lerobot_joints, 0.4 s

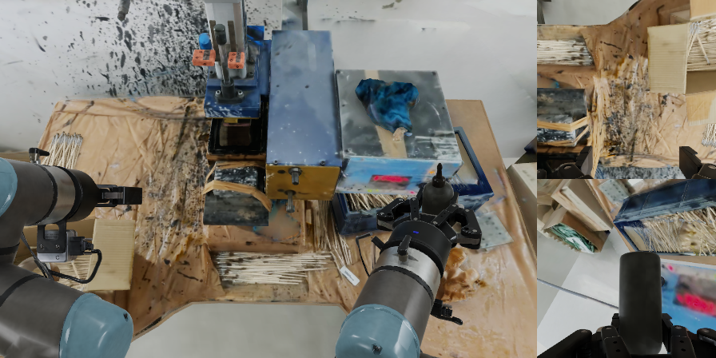R joints 79 -135 135 -157 -110 -15, 363 -255 454, 79 -49 -37, 36 86 -37, 44. L joints 73 -126 113 -104 -82 -17, 378 290 405, 46 0 -89, -2 100 -1, 88. Camera 81 -5 975, 51 3 -86, 4 -100 -1
{"right_j1.pos": 79.1, "right_j2.pos": -135.1, "right_j3.pos": 135.4, "right_j4.pos": -156.9, "right_j5.pos": -109.6, "right_j6.pos": -15.0, "right_grip.pos": 50, "left_j1.pos": 73.0, "left_j2.pos": -125.5, "left_j3.pos": 112.9, "left_j4.pos": -104.0, "left_j5.pos": -82.4, "left_j6.pos": -16.6, "left_grip.pos": 100}

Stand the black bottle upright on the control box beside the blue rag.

{"right_j1.pos": 82.7, "right_j2.pos": -124.0, "right_j3.pos": 126.2, "right_j4.pos": -170.7, "right_j5.pos": -114.8, "right_j6.pos": -6.3, "right_grip.pos": 5, "left_j1.pos": 73.0, "left_j2.pos": -125.5, "left_j3.pos": 112.9, "left_j4.pos": -104.0, "left_j5.pos": -82.4, "left_j6.pos": -16.6, "left_grip.pos": 100}
